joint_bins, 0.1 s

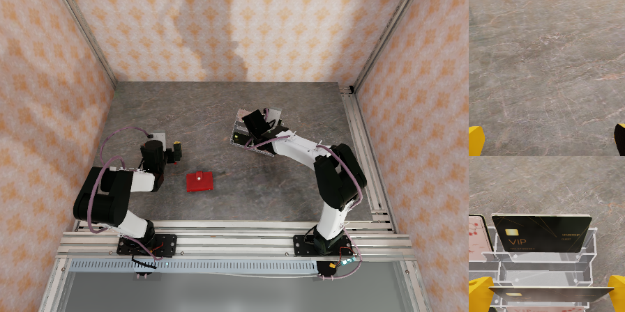R joints 36 104 71 -23 39 41, 413 -132 119, 72 -25 -64, -31 -95 2, 84. L joints -4 87 22 37 -11 -5, 372 289 64, 88 9 -47, 8 -100 -3, 93. Camera -165 1 938, 49 0 -87, 1 -100 0

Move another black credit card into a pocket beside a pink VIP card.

128 128 128 128 128 128 224 128 128 128 128 128 128 255
